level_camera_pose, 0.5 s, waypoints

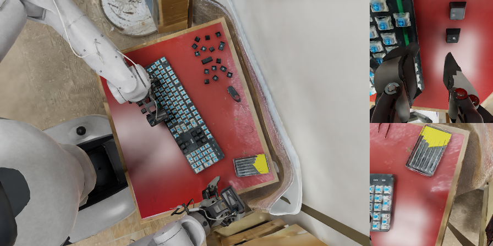R 142 891 -152, 67 60 43, 54 -2 -84, 121. L -146 1014 167, 2 100 1, -87 2 -50, 23. Camera 1068, 0 100 7, 100 0 0
R536723212567560543554498416121 L463754292502600501413502450023

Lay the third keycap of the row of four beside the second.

L476754304505600504414506449022
